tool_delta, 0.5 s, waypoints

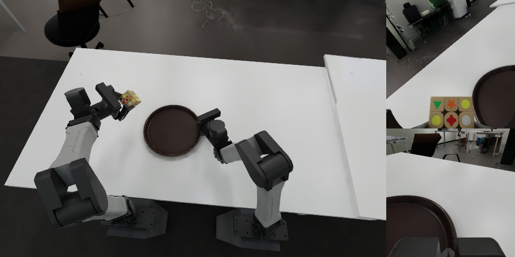R 39 796 448, -46 26 85, 88 2 47, 0. L -252 648 451, 61 31 73, 63 37 -68, 52. Camera 820, 2 89 46, 100 -2 0

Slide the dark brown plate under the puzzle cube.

R461593476477485506500 L500500500500500500460
